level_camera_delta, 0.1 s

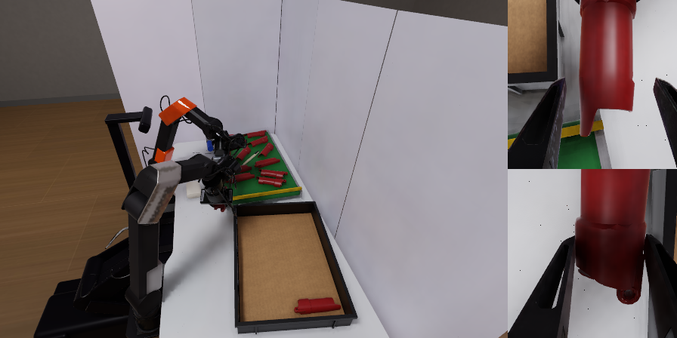R -122 667 689, 0 91 40, 100 -1 0, 40. L -123 659 768, 2 64 -77, -100 1 -2, 56. Camera 781, 0 59 81, 100 0 0

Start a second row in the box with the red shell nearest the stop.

R500503495500501501460 L502482520500499500501
